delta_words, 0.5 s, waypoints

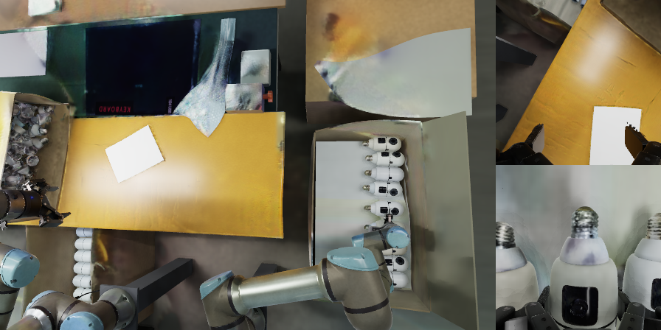R 323 1559 -185, 9 100 0, 1 0 100, 69. L -767 903 -48, 1 100 0, -48 0 88, 87. Camera 1192, -19 98 6, 98 19 0

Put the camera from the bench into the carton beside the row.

R right 1 down 9 close 40 L right 0 tipaway 0 close 1
